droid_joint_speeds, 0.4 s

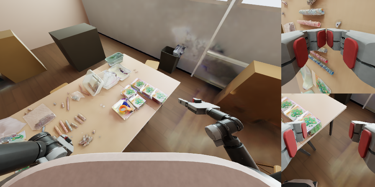R joints -105 91 -117 124 -26 -66 -157, 536 -398 326, 74 1 -67, 1 -100 -1, 105. L joints -108 -93 125 44 125 47 -131, 300 692 40, 45 55 -71, -46 -54 -70, 12. Torso joints 316. Base. Camera 80 -1 1007, 61 0 -79, 0 -100 0

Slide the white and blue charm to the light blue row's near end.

[0.00, 0.00, 0.00, 0.00, 0.00, 0.00, 0.00, 0.01, 0.05, 0.00, 0.03, -0.16, -0.13, -0.07, 0.14, 0.89, 0.000, 0.000, 0.000, 0.000]
